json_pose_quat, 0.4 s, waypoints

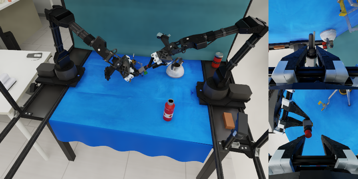R -27 -87 201, -1 70 -71, 68 -51 -52, 42. L -44 -1 149, 33 -61 -72, 93 32 16, 20. Camera -819 -128 792, 70 13 -70, 17 -99 -1
{"right": {"position": [-0.027, -0.087, 0.201], "rotation": [0.356, -0.859, -0.341, -0.137], "gripper": 0.042}, "left": {"position": [-0.044, -0.001, 0.149], "rotation": [0.340, 0.565, 0.737, -0.151], "gripper": 0.020}}

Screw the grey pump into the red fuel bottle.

{"right": {"position": [-0.027, -0.087, 0.202], "rotation": [0.356, -0.859, -0.340, -0.137]}, "left": {"position": [-0.033, -0.011, 0.146], "rotation": [0.370, 0.589, 0.702, -0.153], "gripper": 0.000}}
